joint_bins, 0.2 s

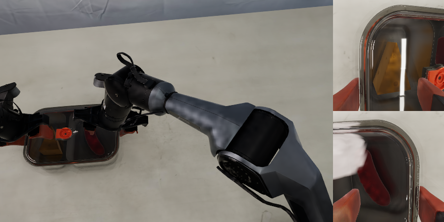R joints 47 129 -103 14 53 43, 328 102 69, 8 31 -95, -4 -95 -32, 61. L joints 7 103 -60 -25 53 24, 329 270 69, 9 -32 -94, -1 -95 32, 61. Camera -12 -3 729, 49 -6 -87, -12 -99 0

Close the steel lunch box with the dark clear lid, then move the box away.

126 123 137 130 126 124 153 123 127 129 128 127 123 154
